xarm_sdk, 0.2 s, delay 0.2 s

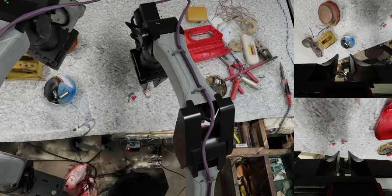R 356 -6 62, 8 4 -100, 56 -83 1, 28. L 284 243 176, 33 2 -95, -20 -98 -8, 40. Camera -2 -3 843, 37 -1 -93, 28 -95 13
right.set_servo_cartesian([356.3, -6.1, 62.0, 179.4, -5.0, 34.4])
right.set_gripper_position(276)
left.set_servo_cartesian([283.7, 242.7, 176.0, -174.9, -18.4, -13.0])
left.set_gripper_position(390)

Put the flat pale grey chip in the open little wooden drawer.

right.set_servo_cartesian([349.2, -6.5, 38.8, 180.0, -2.9, 35.1])
right.set_gripper_position(269)
left.set_servo_cartesian([286.6, 246.9, 186.1, -173.3, -22.3, -12.6])
left.set_gripper_position(391)
